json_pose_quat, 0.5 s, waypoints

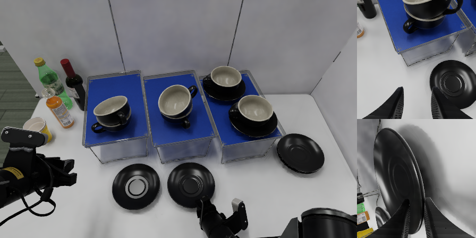R 213 -56 36, 74 29 -60, -56 -22 -80, 14. L 235 272 266, 65 -13 -75, -19 -98 0, 29. Camera 1 8 732, 61 0 -79, 0 -100 0
{"right": {"position": [0.213, -0.056, 0.036], "rotation": [0.368, -0.741, 0.502, -0.252], "gripper": 0.014}, "left": {"position": [0.235, 0.272, 0.266], "rotation": [0.036, 0.930, -0.089, 0.354], "gripper": 0.029}}

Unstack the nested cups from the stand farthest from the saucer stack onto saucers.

{"right": {"position": [0.206, -0.060, 0.034], "rotation": [0.357, -0.744, 0.510, -0.245]}, "left": {"rotation": [0.037, 0.930, -0.089, 0.354], "gripper": 0.030}}
